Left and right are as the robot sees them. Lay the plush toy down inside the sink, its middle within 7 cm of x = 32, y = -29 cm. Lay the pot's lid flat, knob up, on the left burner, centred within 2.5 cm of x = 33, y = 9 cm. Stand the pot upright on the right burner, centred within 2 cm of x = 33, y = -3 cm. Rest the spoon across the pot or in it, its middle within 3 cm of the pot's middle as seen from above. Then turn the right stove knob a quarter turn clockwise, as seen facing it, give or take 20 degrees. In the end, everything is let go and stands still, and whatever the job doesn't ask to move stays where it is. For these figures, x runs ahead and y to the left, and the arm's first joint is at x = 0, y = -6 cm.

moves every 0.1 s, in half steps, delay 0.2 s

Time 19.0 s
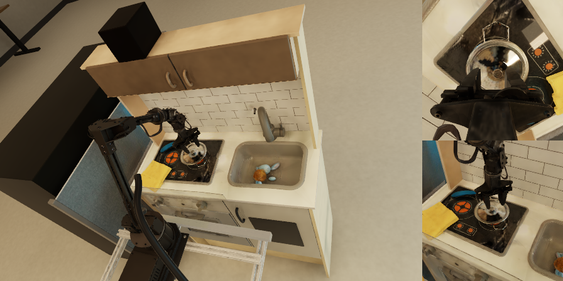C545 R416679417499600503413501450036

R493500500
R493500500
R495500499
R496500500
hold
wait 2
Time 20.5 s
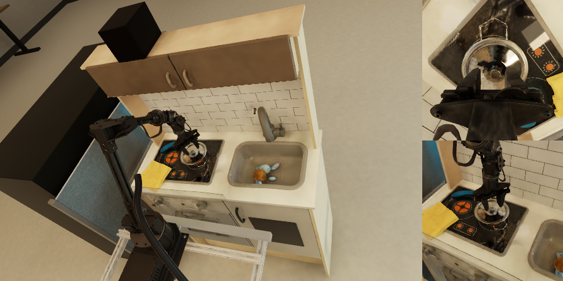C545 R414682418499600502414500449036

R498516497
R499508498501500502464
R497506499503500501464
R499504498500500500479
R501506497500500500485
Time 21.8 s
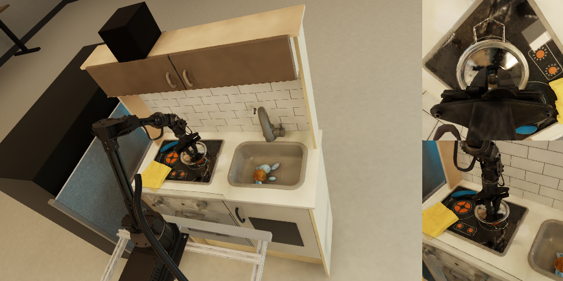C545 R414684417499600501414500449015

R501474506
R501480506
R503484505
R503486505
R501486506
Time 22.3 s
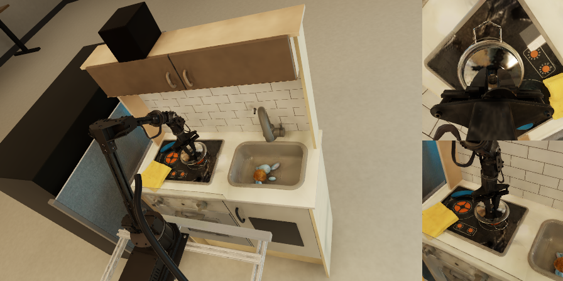C545 R414681416499600500414499449015

R501486506
R502490503
R501494502
hold
hold
hold
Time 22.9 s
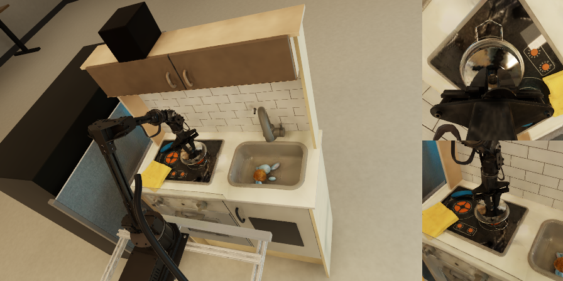C545 R414680417499600501414500449015

hold
R488500503
R475500505
R445500513
R422502518
R404506522
R397510521498494501490
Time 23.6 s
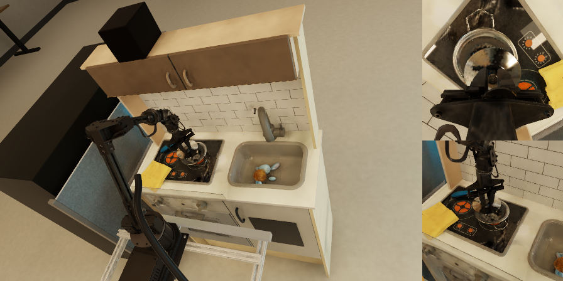C545 R408679419499600502413500451015

R419524515498494501490
R440536508497494499490
R469548502
R487556501
R496554498
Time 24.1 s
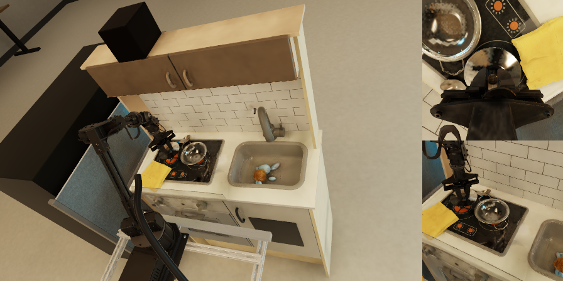C545 R390681424499600502413500450015

R498550497
R498538497
R500530496
R499520498498498501514
R499514498498500501513
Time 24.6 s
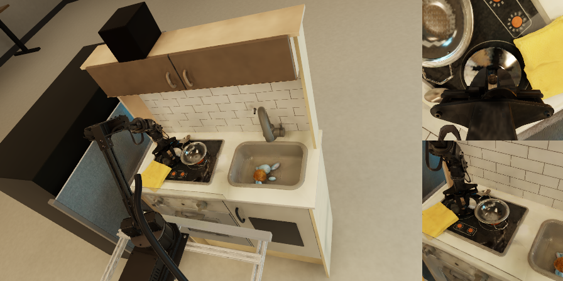C545 R389690424500600501414500450015

R499510498500500500510
R499510498
R499508498
R499508498
R499508498
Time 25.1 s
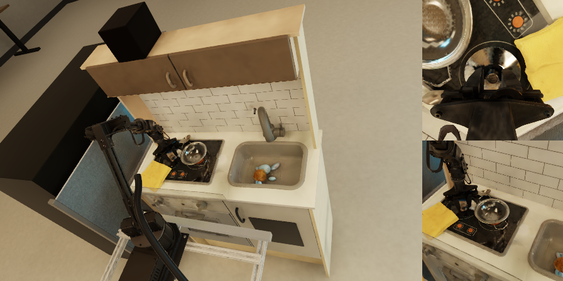C545 R389691424500600501414500450027

R499506498
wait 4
R500494500
R499486498
R500466500
R500448500500498500500
R503440510501482502500
R505440516501468502500
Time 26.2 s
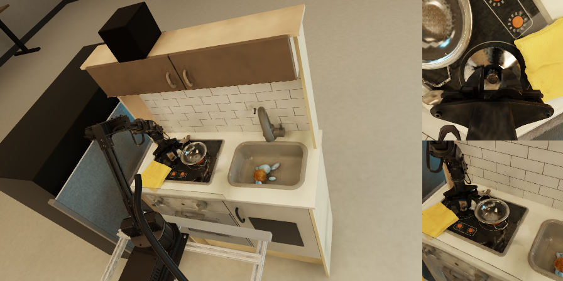C545 R389691424500600501414500450027

R510456529503444501500
R515468538503426501500
R519482540500420500500
R520490542500414500500
R522498538497416499500
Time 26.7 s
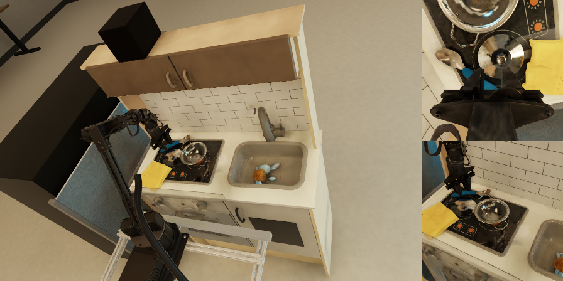C545 R388679430498600503450501413027

R526500536497420499500
R522508526497440499500
R520512518497460499500
R514512508497480499500
R511510503497494499500
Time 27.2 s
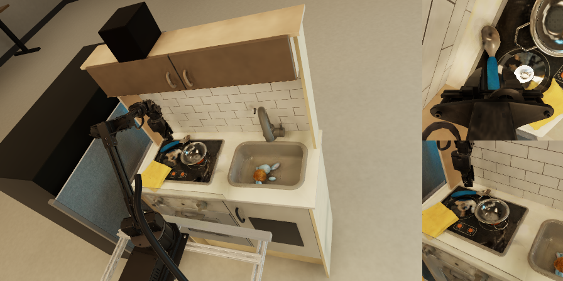C545 R390680438498600502519502402027

R509504499
R509498499
R509496499
R509496499
R509494499
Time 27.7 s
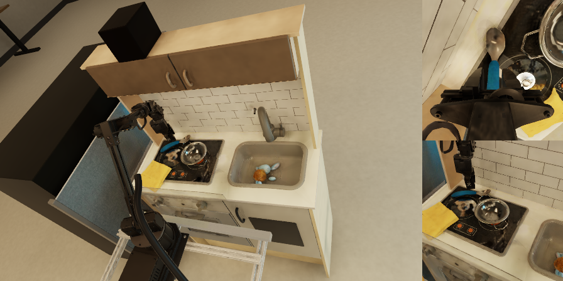C545 R391682439498600501525501403027

R509496499
R509496499
R504496500
hold
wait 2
R499502498
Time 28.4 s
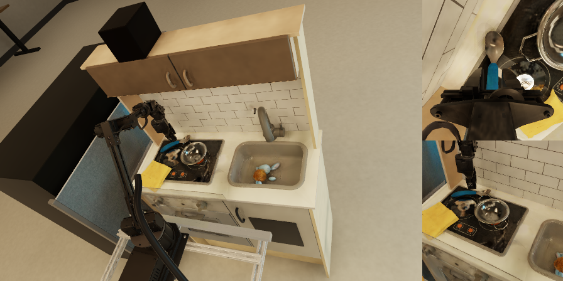C545 R392682438498600500525501403027

R496508498
R496516498
R494524497
R494534497
R493542495500498500500
R495540496
R494534497
R496526498
R495518499
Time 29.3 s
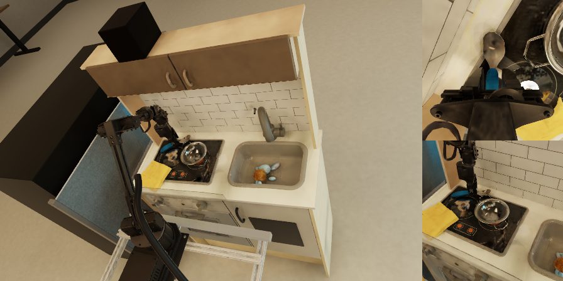C545 R392688438498600500525501403027

R496512500500500500472
R496508500500498500472
R496504500503500501482
R497506499501500502482
R497506499503500501482
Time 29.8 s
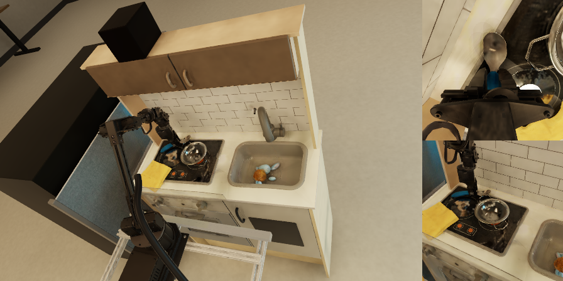C545 R392691438498600500525500403018

R497498499
R497490499
R497474499
R498456501
R498448501
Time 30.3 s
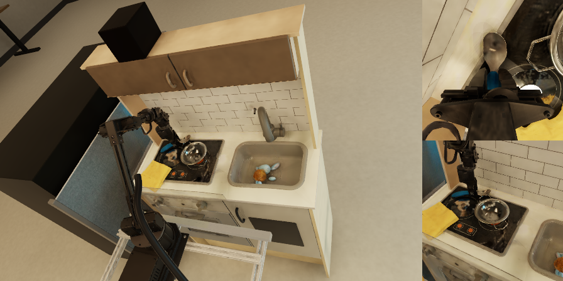C545 R392691438498600501526501403018

R497440506
R499452505
R498464504
R499476503
R499484503
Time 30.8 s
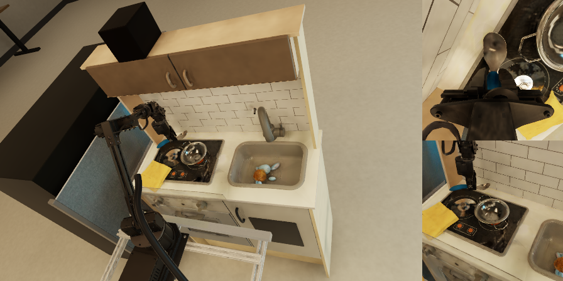C545 R392683438498600499526500403018

R499486503
R499486503
R499486503
R499488503
R501490502
R500494500
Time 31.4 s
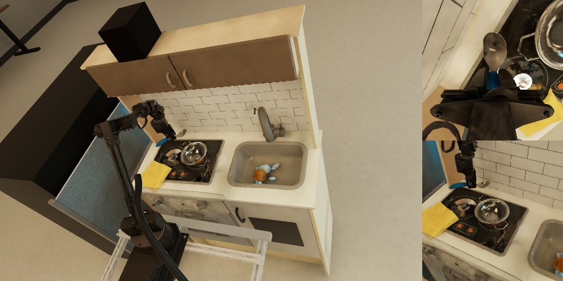C545 R392682438498600500526500403018

hold
hold
hold
R508500493
R517500485
R537498469
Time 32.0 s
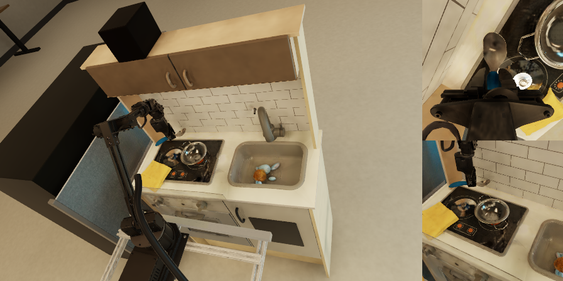C545 R392680438498600500526501403018

R553502453
R575500442
R588498437
R586498438
R581500441
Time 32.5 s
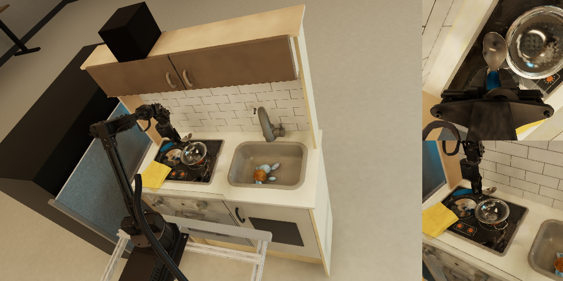C545 R399680429498600499528500404018

R564508455
R548516467
R528522484
R514524492
R505520497
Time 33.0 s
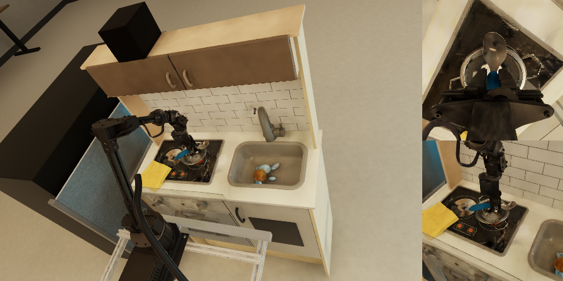C545 R416682416498600500526500404018

R504518495
R501516495498498501515
R501512495497498499515
R502512496497498499512
R502512496
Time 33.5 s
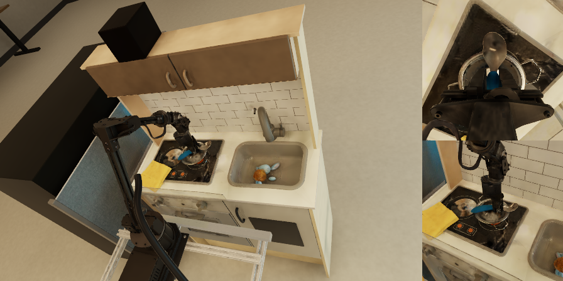C545 R417683417499600501526502403025

R501510497
R501506497
R501504497
hold
hold
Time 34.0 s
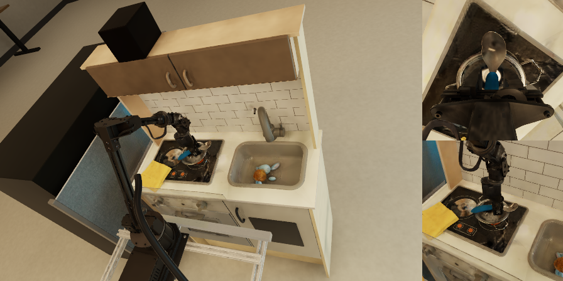C545 R417684416499600501526501404032

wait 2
R500494500
R500488500
R501472497
R500458496
R495444475499502491500
R487442454497504483500
R476446424494504474513
R469450404493502465513
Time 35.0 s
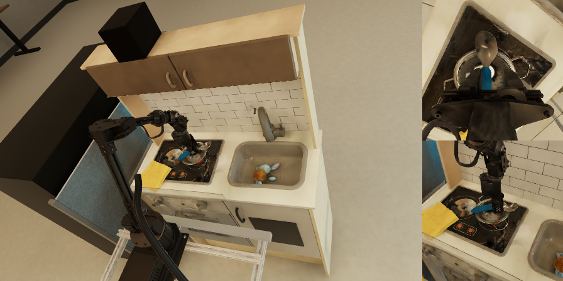C545 R417679412502600499525498403032

R459460399487488461514
R459468401479478461507
R461484409467462459500
R464498419460446459500
R467512429451438459500
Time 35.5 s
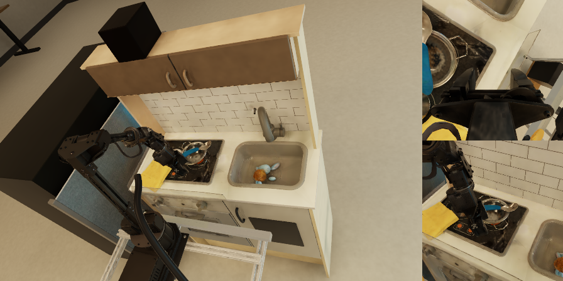C545 R413672389530594486522479405050

R471522434443434459500
R474540452439438452500
R479552468437442444500
R485570486437452440500
R487582501442458437500
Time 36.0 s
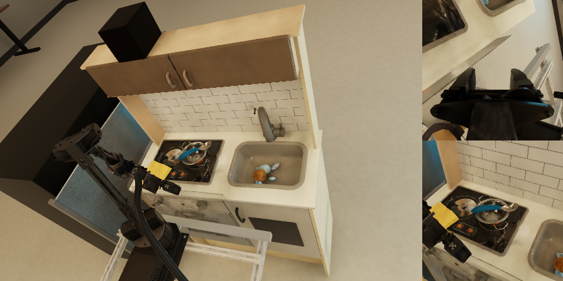C545 R408677369573562473543426448050

R491586508454464441500
R493588509462468448500
R497584506476478459500
R500578507486484469500
R509562507491486477500
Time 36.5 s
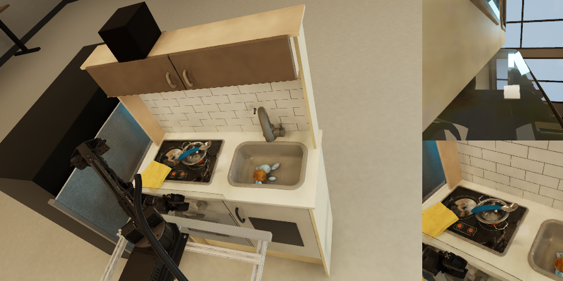C545 R407696370597512481511401494050

R515548505494488482500
R525526504497492488500
R537512499500494493500
R537502499502496496500
R536500498
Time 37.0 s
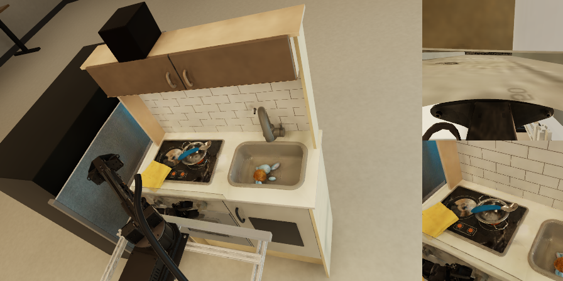C545 R410708372600497492497400502050

R527498498
R520500498
R509500499
hold
hold
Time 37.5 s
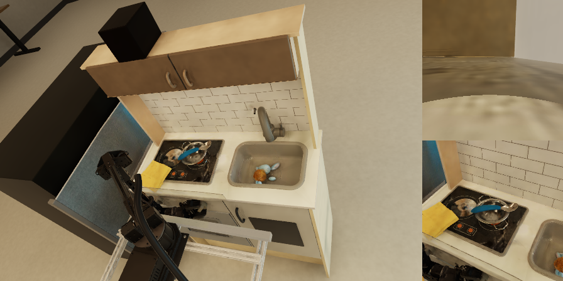C545 R416708372600495493495400501050

hold
R499500503504498500460
R501500502502498499460
R501500502500500500460
R500500500500500500460
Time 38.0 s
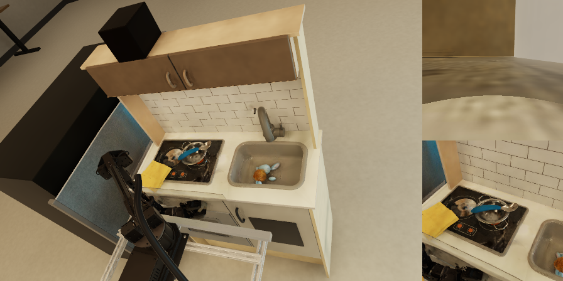C545 R416708372600495493495400500040

R500500500500498500460
R500502500503498505490
R500502500505500513490
R500502500510500529490
R499504503513500541490
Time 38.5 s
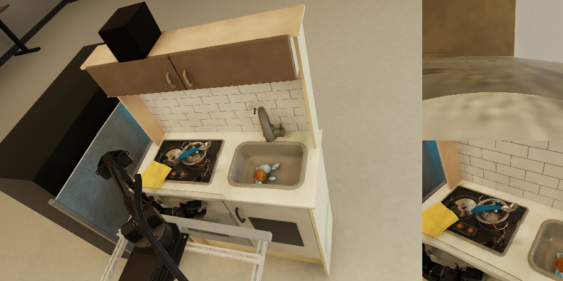C545 R416708372600497493497400500040

R499504503516502551490
R498504501517502557490
R498504501517504560490
R499502503517504560490
R499502503518504562490
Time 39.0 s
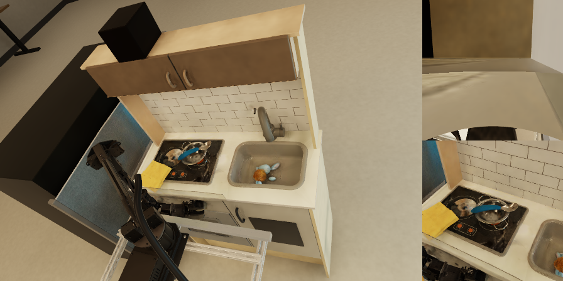C545 R416709372593536498535407488040

R500502500517504560490
R500500500516506558490
R502500499513506557490
R503500498513506557490
R503500498514506559490
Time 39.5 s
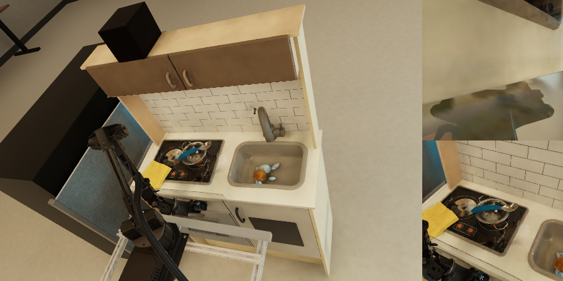C545 R415711372562578509577441475040

R506500499512506553490
R508498498510506545490
R511498496507508528490
R512500497505506516490
R506500499502502508490
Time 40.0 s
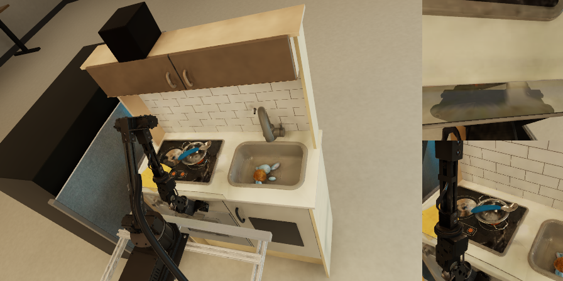C545 R413711373522596519594484470040

R507500500
R505500501
R507500500
R504500500
R505500501
R507500500
R504500500
hold
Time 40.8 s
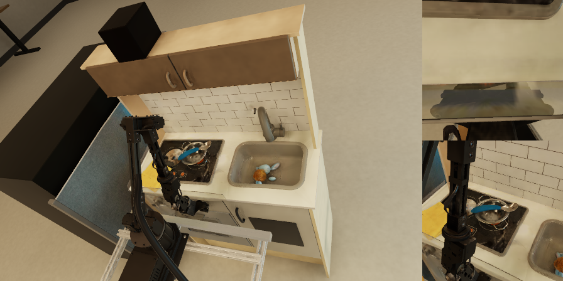C545 R413711373514597521595493470040

hold
R503500501499498498514
R503500501499498498513
R503500501500502500511
R500498504
R498498504
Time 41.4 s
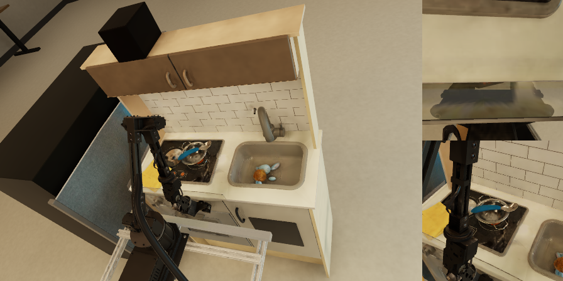C545 R414711372514597519595492471051

R498498504
hold
R497494499
R496486498
R494470494
R492456491
R492450491500500500500
R490450492
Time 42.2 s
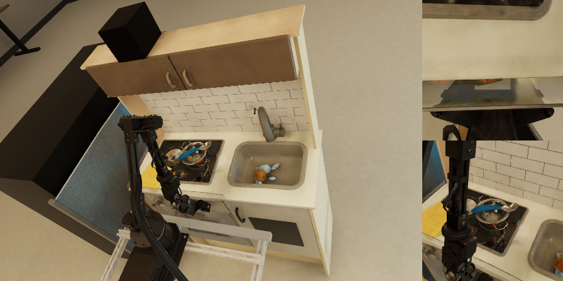C545 R414708371514597519595492469052

R493462495
R495474499
R496486500
R496492500
R497496499
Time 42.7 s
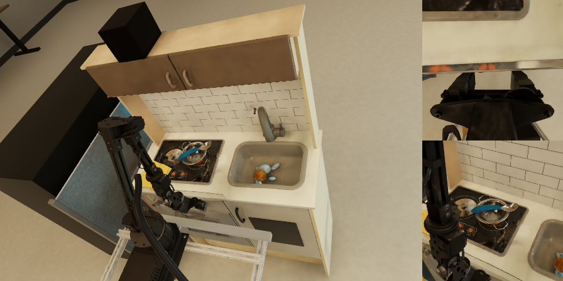C545 R413700370514597519594493467052

hold
R498498497
R498498497
hold
hold
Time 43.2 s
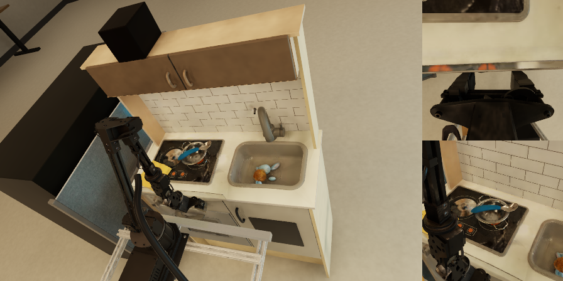C545 R413699370514597519594492468052

hold
hold
hold
hold
hold
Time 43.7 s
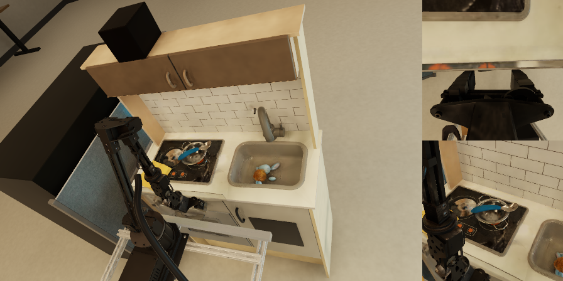C545 R412699369514597519595492468052

hold
hold
hold
hold
hold
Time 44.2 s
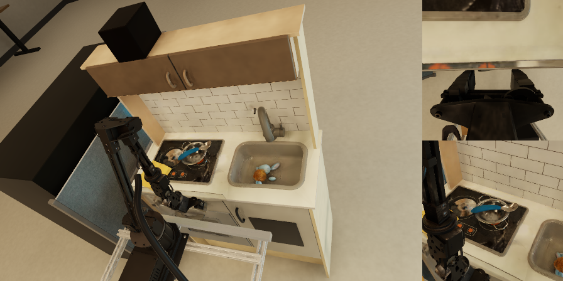C545 R412699369514597519595492468052

hold
hold
hold
hold
hold
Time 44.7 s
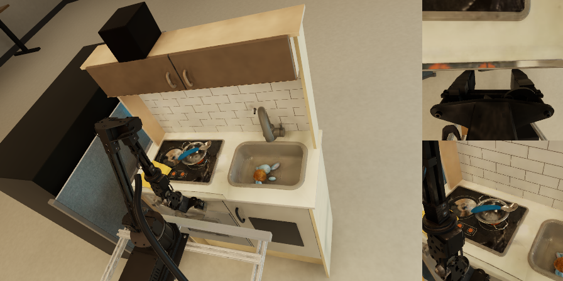C545 R412699369514597519595492468052

done
